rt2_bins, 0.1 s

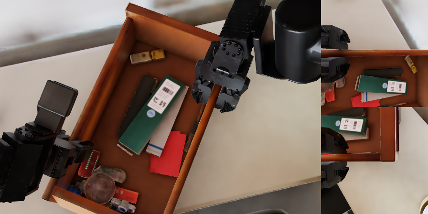R 369 -112 138, -18 11 -98, -59 -81 1, 16. L 353 175 139, 28 -20 -94, -59 -80 0, 16. Camera 165 44 976, 25 -6 -97, -23 -97 0

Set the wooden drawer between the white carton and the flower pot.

0 124 128 128 129 129 114 254 140 127 128 128 128 114 255
